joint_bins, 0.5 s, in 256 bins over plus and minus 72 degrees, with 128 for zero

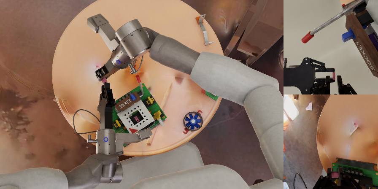R joints 50 11 -66 -60 111 56 -39, 450 50 203, 1 42 -91, 24 -88 -41, 16. L joints -41 21 122 -77 -6 67 61, 417 53 197, 96 -26 -11, 1 43 -90, 16. Camera 113 32 1304, 22 -7 -97, -30 -95 0

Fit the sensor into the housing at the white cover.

128 128 128 128 128 128 128 1 127 126 127 131 130 126 124 56
